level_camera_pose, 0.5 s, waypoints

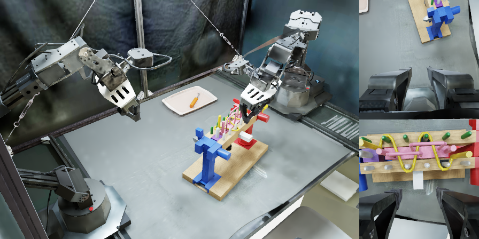R 209 528 716, -17 97 17, 69 -1 72, 44. L -116 451 621, 38 89 25, 54 1 -84, 23. Camera 755, 0 60 80, 100 0 0
R552632429483597517569499572044 L471613405538589525554501416023

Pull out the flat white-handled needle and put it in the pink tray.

R552652429480596517566500575044
